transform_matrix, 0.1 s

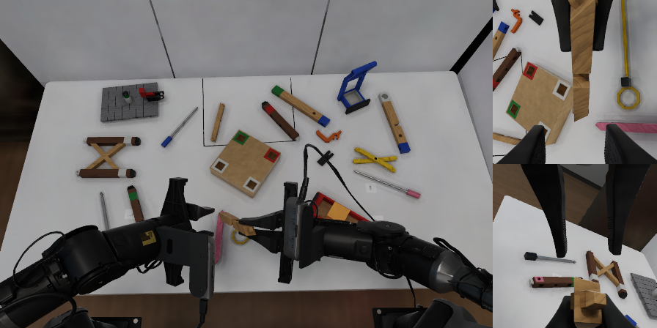R 168 11 258, 23 94 -23, 86 -9 50, 12. L 175 78 264, 39 -54 -75, -85 9 -51, 34. Camera 1 4 861, 43 1 -90, -3 -100 -2
right matrix: -0.448 0.864 0.229 0.168 0.315 -0.087 0.945 0.011 0.836 0.496 -0.233 0.258; gripper: 0.012
left matrix: -0.344 -0.852 0.394 0.175 -0.839 0.091 -0.536 0.078 0.421 -0.515 -0.747 0.264; gripper: 0.034

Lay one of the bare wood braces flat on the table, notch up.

right matrix: -0.451 0.862 0.229 0.168 0.313 -0.087 0.946 0.012 0.836 0.499 -0.231 0.259; gripper: 0.000
left matrix: -0.347 -0.852 0.392 0.175 -0.828 0.082 -0.555 0.072 0.441 -0.517 -0.734 0.266
